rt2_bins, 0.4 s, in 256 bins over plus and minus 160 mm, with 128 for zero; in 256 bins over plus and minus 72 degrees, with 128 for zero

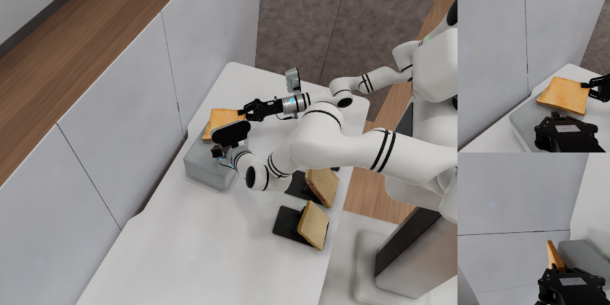R 498 -112 149, 87 45 -19, -17 -8 -98, 14. L 514 31 160, 55 -57 -61, -72 -70 0, 2. Camera 262 628 1021, 21 -55 -81, -94 -35 0

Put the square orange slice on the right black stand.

0 119 116 137 127 137 127 210 128 128 128 128 128 128 247
